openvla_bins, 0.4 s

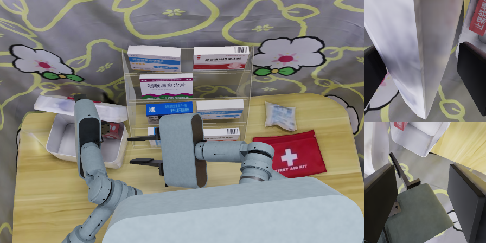R -108 67 825, -83 3 56, 9 99 9, 45. L -255 -25 879, -34 -48 81, -12 87 48, 68. Camera 1020, 0 -34 -94

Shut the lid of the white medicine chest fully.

128 128 128 128 128 128 131 125 145 129 128 128 128 196
